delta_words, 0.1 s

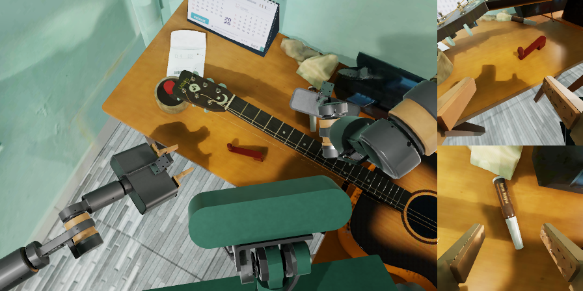R 242 999 400, 13 91 39, 95 0 -32, 46. L -90 1011 267, 74 44 51, 56 1 -83, 59. Camera 1089, 0 96 29, 100 0 0

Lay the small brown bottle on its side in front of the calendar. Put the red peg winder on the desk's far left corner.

R right 2 down 8 away 3 tipaway 0 close 1 L right 35 down 4 away 10 tipaway 0 close 2
